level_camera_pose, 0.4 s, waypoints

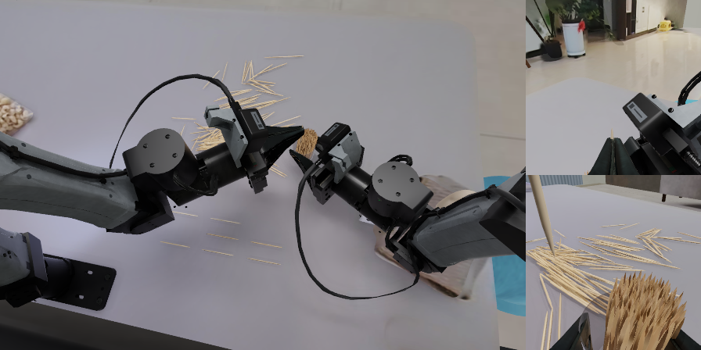R 23 511 248, -69 14 71, 72 0 70, 39. L 7 410 223, 91 2 42, 42 1 -91, 1. Camera 550, -9 93 36, 100 10 0
R506628312431514571572500570039 L502603306591502542542501409001

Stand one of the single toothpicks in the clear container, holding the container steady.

R506628312431515571572500570031 L504604309590501543543500410000
